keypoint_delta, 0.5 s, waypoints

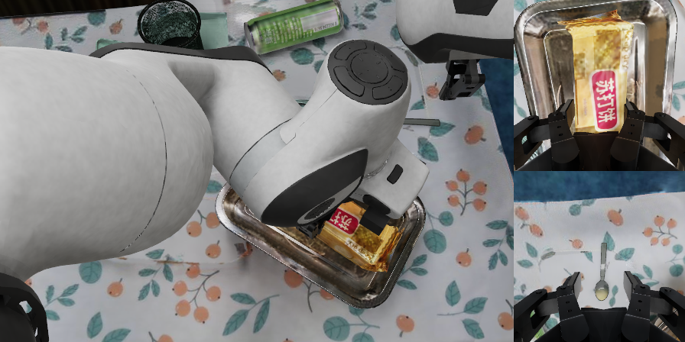R 255 737 466, -1 100 -1, 6 -1 -100, 50. L 92 780 289, 0 100 0, -58 0 -82, 54. Camera 872, 0 92 40, 100 0 0

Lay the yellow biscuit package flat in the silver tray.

R500500500500500504500499495 L497468499482500474518500524
